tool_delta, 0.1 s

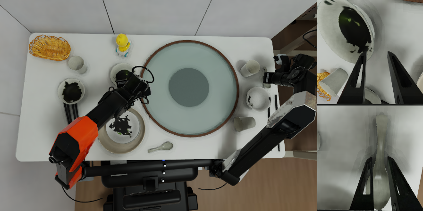R 565 838 288, 0 93 38, 100 0 0, 16. L -104 780 206, -8 88 47, 17 48 -86, 27. Camera 853, 5 98 17, 100 -5 0

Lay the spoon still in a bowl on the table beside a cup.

R498500501500500500484 L497499508500499501501
